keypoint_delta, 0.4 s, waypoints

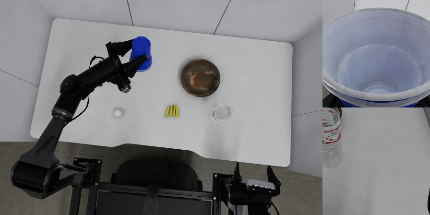R 321 784 -89, 17 52 84, 99 -11 -13, 100. L -63 592 258, 87 -20 46, -42 22 88, 55. Camera 1017, 0 99 16, 100 0 0

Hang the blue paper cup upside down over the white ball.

R500500500 L496496498502490494497495501
